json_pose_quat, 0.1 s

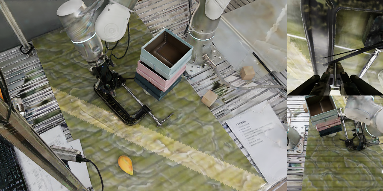R 493 40 44, -11 36 -93, -96 -30 0, 0. Camera 650 595 1007, -25 -43 -87, -87 48 1
{"arm": {"position": [0.493, 0.040, 0.044], "rotation": [0.115, -0.790, 0.583, 0.153], "gripper": 0.000}}

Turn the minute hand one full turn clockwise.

{"arm": {"position": [0.519, 0.020, 0.046], "rotation": [0.059, -0.805, 0.584, 0.081]}}
